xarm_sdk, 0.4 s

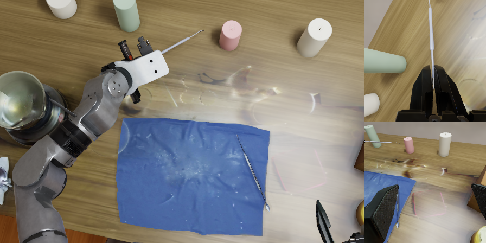R 229 -275 181, 88 38 -29, 38 -92 -6, 82. L 439 128 97, 67 -21 -71, -68 -56 -47, 2. Camera 117 -16 973, 24 5 -97, 21 -98 0
right.set_servo_cartesian([228.6, -275.3, 180.9, -168.8, -72.6, 11.9])
right.set_gripper_position(850)
left.set_servo_cartesian([439.0, 128.3, 97.1, -146.8, -31.5, -69.2])
left.set_gripper_position(24)

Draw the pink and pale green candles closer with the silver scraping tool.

right.set_servo_cartesian([228.7, -275.2, 181.2, -168.9, -72.6, 12.0])
left.set_servo_cartesian([440.9, 127.1, 100.1, -146.3, -31.7, -69.7])
left.set_gripper_position(0)
